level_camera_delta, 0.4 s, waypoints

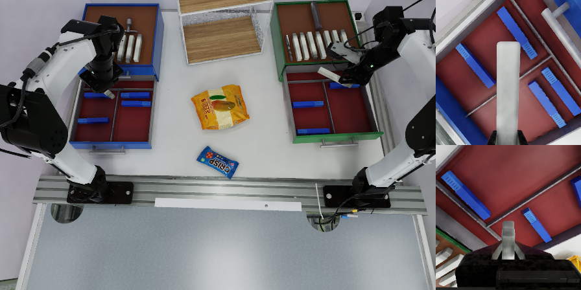R 388 730 497, -27 95 13, -55 -4 -84, 15. L -353 730 464, -32 95 5, 61 16 78, 16. Camera 898, 0 94 35, 100 0 0

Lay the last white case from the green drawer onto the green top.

R555495594503560497485 L558491603505561498485
